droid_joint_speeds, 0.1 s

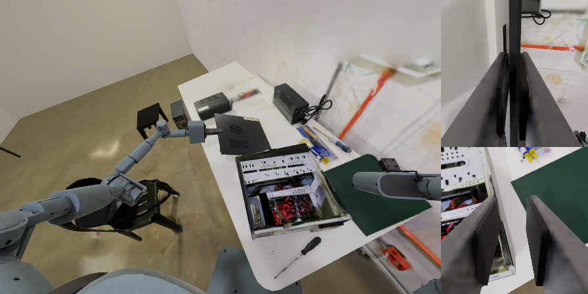R joints 155 -91 -93 -120 7 127 -5, 559 -234 310, 48 12 -87, 23 -97 -1, 21. L joints -142 -64 106 -60 -109 60 3, 773 346 166, 47 -85 -25, 12 -22 97, 6. Base. Head 23 55. Camera 255 18 794, 51 35 -78, 35 -92 -18

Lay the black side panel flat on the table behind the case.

[0.00, 0.00, 0.00, 0.00, 0.00, 0.00, 0.00, 0.76, -0.08, -0.11, -0.01, 0.30, 0.04, 0.07, 0.22, 1.00, 0.000, 0.000, 0.00, 0.00, 0.00]
